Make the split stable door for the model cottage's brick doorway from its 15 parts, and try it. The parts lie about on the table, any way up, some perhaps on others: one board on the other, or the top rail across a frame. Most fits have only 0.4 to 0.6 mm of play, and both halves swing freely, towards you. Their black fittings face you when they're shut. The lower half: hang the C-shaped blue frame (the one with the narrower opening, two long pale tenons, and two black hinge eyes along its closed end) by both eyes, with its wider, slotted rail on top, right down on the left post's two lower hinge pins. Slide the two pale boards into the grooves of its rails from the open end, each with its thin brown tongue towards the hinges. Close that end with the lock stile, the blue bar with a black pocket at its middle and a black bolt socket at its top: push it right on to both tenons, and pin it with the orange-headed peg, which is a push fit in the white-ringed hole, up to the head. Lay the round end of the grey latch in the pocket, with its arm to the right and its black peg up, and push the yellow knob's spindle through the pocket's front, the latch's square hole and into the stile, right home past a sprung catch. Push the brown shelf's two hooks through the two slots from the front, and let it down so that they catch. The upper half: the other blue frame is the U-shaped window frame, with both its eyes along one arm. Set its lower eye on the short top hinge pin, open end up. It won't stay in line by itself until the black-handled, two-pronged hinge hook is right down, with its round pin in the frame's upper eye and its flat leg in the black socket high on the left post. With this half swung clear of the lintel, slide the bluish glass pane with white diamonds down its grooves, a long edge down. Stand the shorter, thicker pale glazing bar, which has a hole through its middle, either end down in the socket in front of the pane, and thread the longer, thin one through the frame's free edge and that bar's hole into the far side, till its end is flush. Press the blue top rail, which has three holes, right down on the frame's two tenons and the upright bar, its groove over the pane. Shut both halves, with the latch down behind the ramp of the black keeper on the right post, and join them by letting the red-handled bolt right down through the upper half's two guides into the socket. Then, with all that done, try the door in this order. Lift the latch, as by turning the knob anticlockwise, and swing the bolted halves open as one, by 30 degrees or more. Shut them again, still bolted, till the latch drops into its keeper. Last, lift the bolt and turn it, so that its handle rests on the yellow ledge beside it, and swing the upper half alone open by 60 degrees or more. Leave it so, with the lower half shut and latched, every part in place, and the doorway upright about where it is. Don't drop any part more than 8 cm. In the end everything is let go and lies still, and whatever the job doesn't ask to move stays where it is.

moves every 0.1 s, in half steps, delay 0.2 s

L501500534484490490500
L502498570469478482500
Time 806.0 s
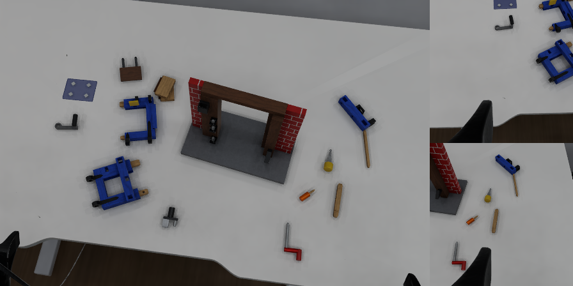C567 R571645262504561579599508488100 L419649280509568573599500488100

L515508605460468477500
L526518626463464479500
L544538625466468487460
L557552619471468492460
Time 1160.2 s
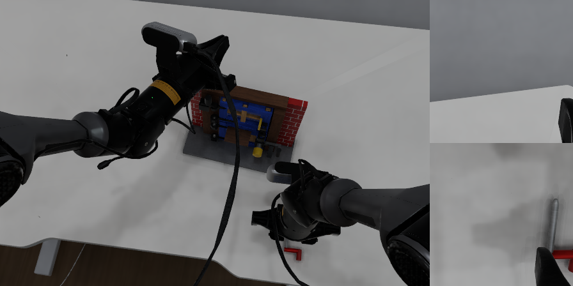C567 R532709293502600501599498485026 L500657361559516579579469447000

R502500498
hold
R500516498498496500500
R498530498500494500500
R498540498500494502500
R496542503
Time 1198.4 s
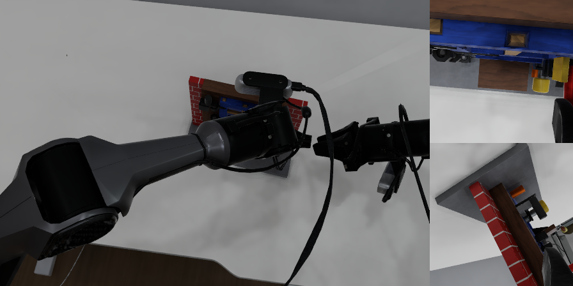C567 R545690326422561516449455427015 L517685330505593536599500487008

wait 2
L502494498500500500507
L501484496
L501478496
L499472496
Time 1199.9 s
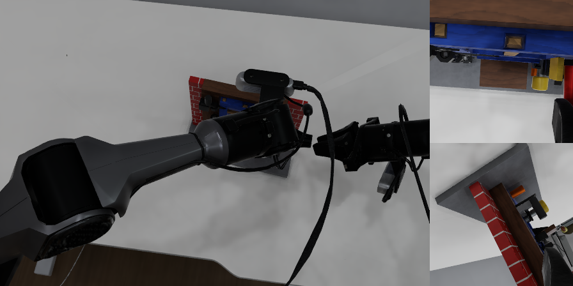C567 R545690326422561516449455427015 L517683330505593536599501485009

L502490500
L502496500
hold
hold
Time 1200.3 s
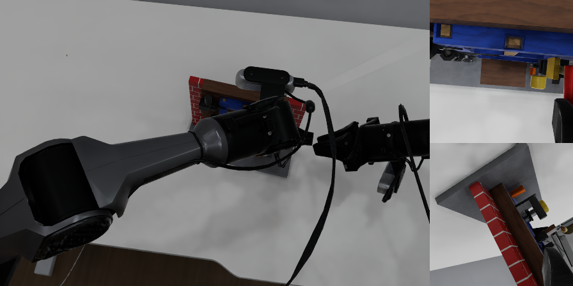C567 R545690326422561516449455427015 L517681330505593537599500486009

hold
L494500503500524500500
L489500506500548500500
L485502508500566502500
L487506510502572500500
L486508512502574500500
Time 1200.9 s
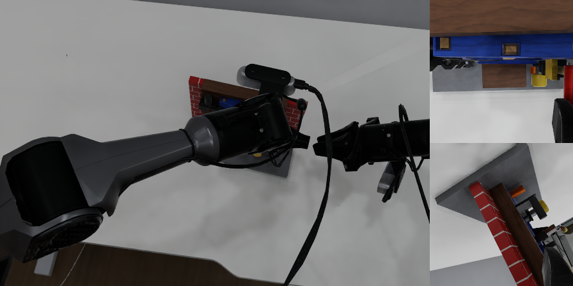C567 R545690326422561516449455427015 L516680330510593535596501471009

L486508512502574500500
L488508514500576502500
L488506514500574502500
L489508512500566502500
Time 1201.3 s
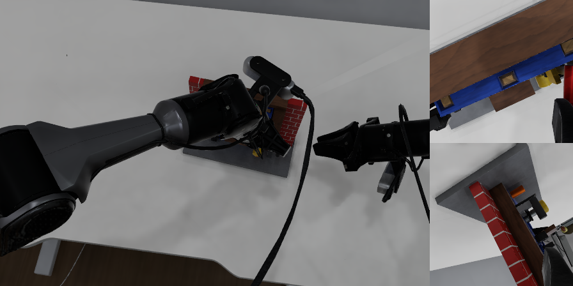C567 R545690326422561516449455427015 L514680332524593526573500431009

L491506511500558500500
L495508509502536498500
L497510506500518500500
L499514504
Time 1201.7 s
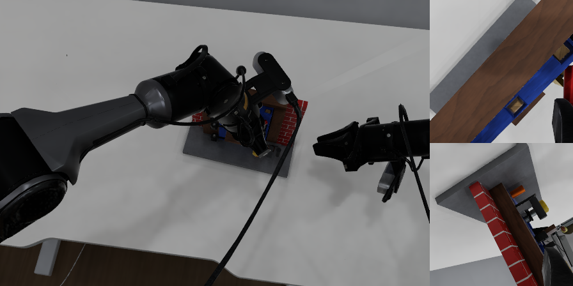C567 R545690326422561516449455427015 L513680333531594517548500412009

L499514504
L498514502
L499514504
L499514504
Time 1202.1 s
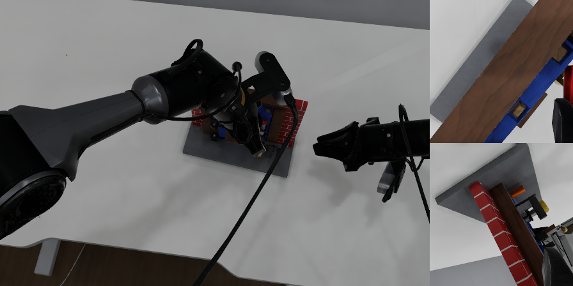C567 R545690326422561516449455427015 L513680334532593516543501410009

L498514502
L499512504
L499510504
L499506504
L501502504
hold
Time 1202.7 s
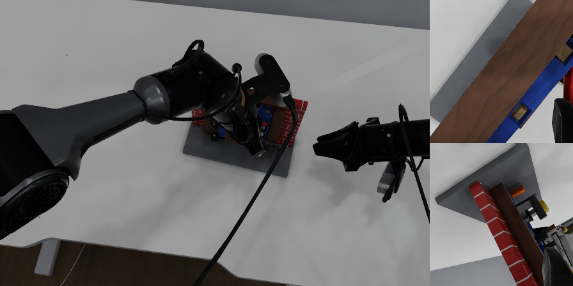C567 R545690326422561516449455427015 L513681334531594515544500410009

hold
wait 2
L493502491500518500500
L485502480500534502500
L478502471500548502500
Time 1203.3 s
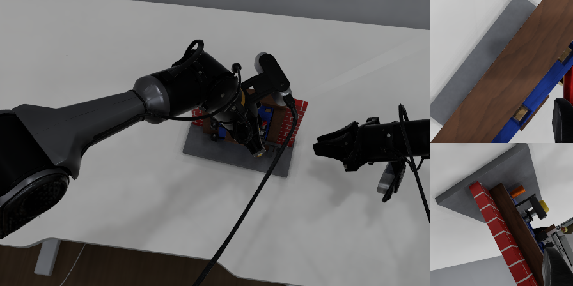C567 R545690326422561516449455427015 L513681334532594515543500410009

L471504466500554502500
L467504464498556502500
L463504463497558505500
L461504465497558505500
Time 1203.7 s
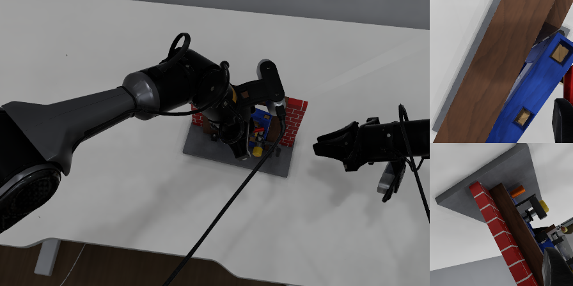C567 R545690326422561516449455427015 L511682332536593509520502402009

L459502465497558505500
L457502470497556505500
L454504472497556505500
L452502476497556505500
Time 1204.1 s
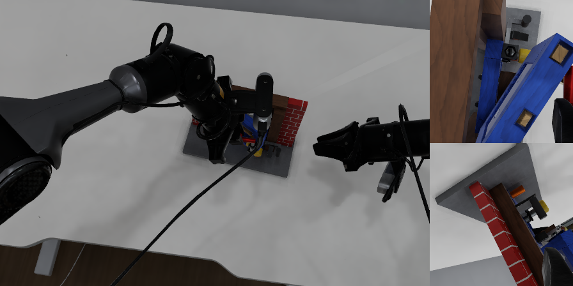C567 R545690326422561516449455427015 L507682328536593496484503401009

L451502481497558505500
L451502485499558506500
L452502490499556504500
L461502495499548504500
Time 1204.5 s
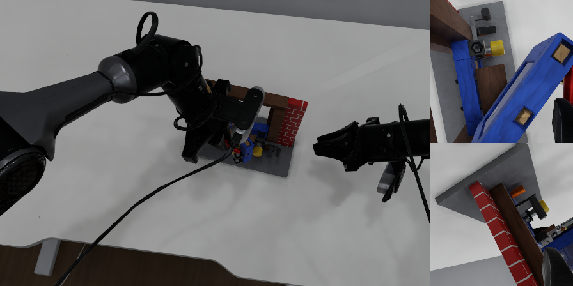C567 R545690326422561516449455427015 L501682325532593485454502411009

L465502497499540504500
L475502497499526504500
L483502496499514504500
L488502498499506504500
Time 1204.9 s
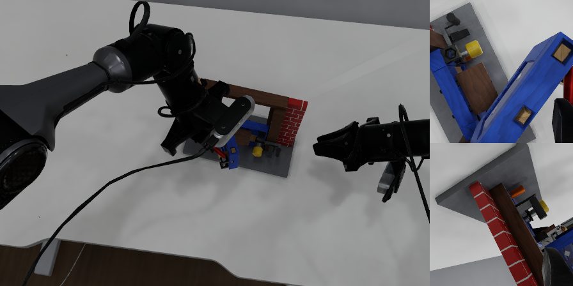C567 R545690326422561516449455427015 L497682324528593478436502424009

L490500497
L490502497
L490502497
L492502497
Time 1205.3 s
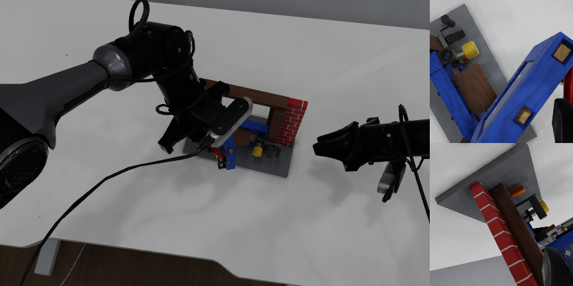C567 R545690326422561516449455427015 L497682324528593478434501425009

L495500497
L498500498
hold
hold
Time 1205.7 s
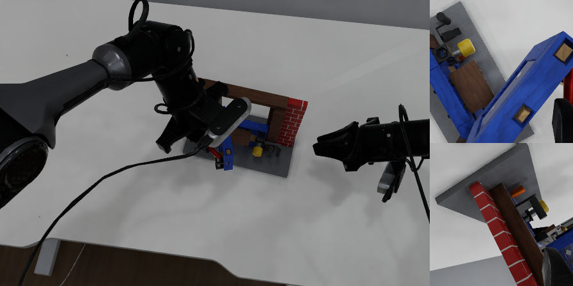C567 R545690326422561516449455427015 L496682324526594477434500425009

hold
hold
L500500498500500500514
L500500498500500500511
L500500498500500500505
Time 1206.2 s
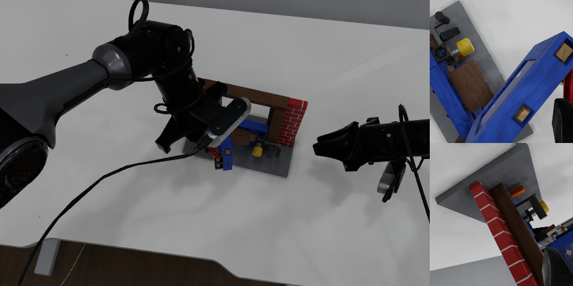C567 R545690326422561516449455427015 L495682324526594477434500425013

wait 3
L496484503
L493468507
L489452510
L488442514
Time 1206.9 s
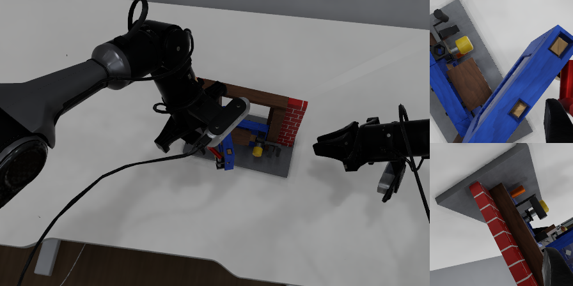C567 R545690326422561516449455427015 L495682324526594477433500425020

L491454511
L495470509
L499484504
L501488504
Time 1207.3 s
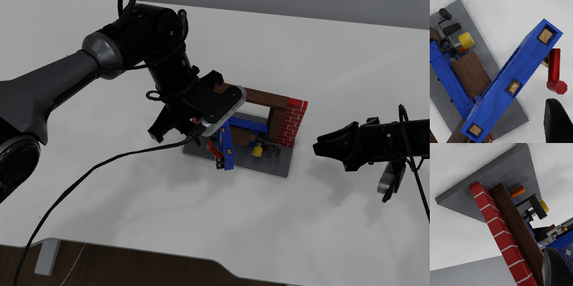C567 R545690326422561516449455427015 L493676326525594476433499426020

L501488504
L501488504
L501490504
L503492504
L500496502
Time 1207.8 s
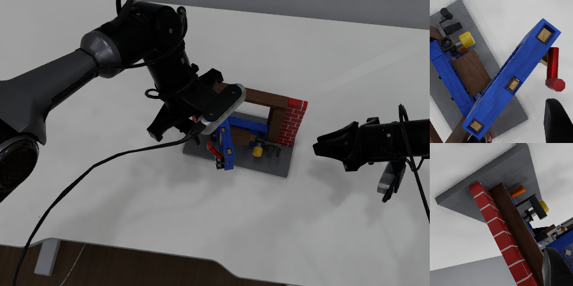C567 R545690326422561516449455427015 L493675326526594477433499425020

hold
hold
hold
hold
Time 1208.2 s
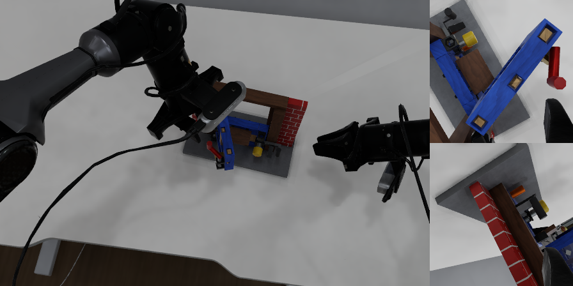C567 R545690326422561516449455427015 L493674326526594477434500425019

L487482506500500500514
L473464510500500500514
L465452513507498495508
L473466510507500495500
L484486500
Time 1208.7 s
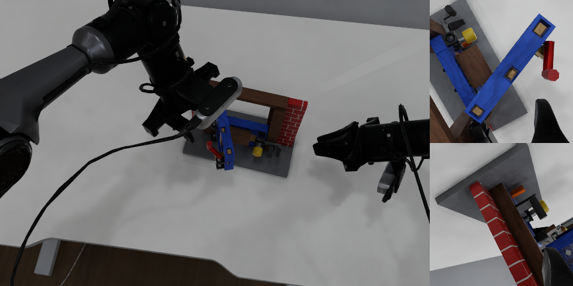C567 R545690326422561516449455427015 L491670327527594478435501424033

L493504493
L497510490
L497508492
L497508492
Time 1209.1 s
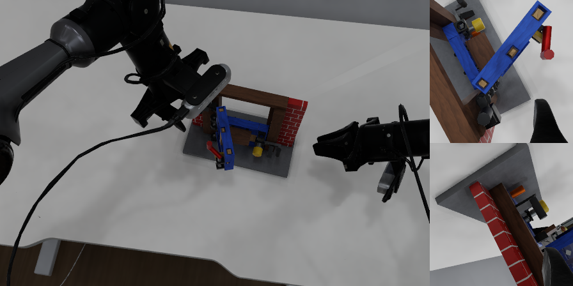C567 R545690326422561516449455427015 L488666329529594482436505424033

L499506494
L499504496
hold
L494494499500498500500
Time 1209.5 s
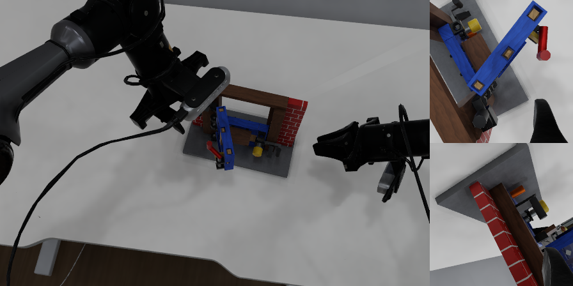C567 R545690326422561516449455427015 L488667329529594481435505424033

L494494499
L496494501
L498496502
L498496502
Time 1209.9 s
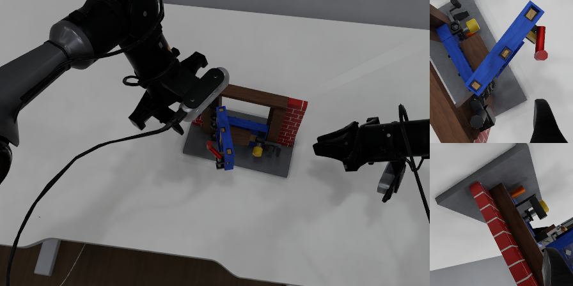C567 R545690326422561516449455427015 L488667328529594481435505424033

L498496502
L498496502
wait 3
L494492501
L496492501
L496494499
hold
hold
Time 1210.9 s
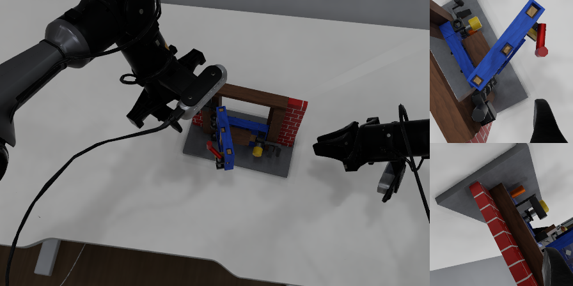C567 R545690326422561516449455427015 L487666329529594482435506424033

hold
hold
hold
hold
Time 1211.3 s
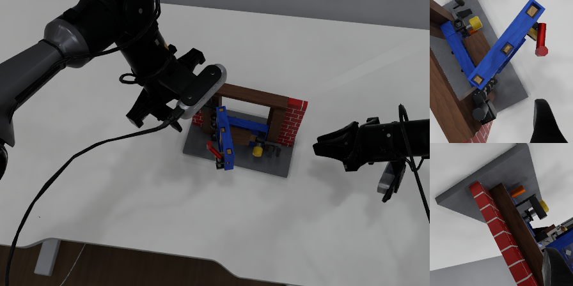C567 R545690326422561516449455427015 L487665329529594482436506424033

hold
hold
hold
hold
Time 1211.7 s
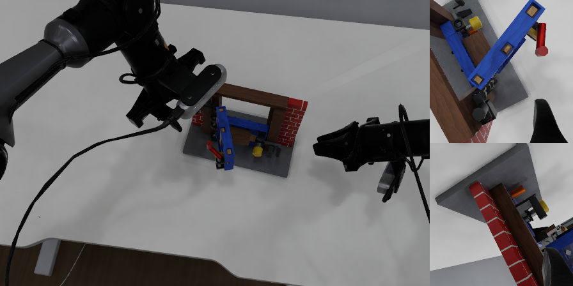C567 R545690326422561516449455427015 L487665329529594482436506424033

hold
hold
hold
hold
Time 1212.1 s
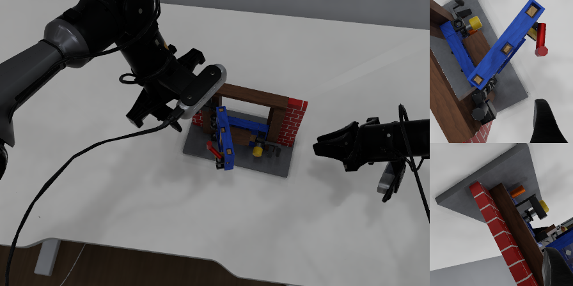C567 R545690326422561516449455427015 L487665329529594482435506424033

done
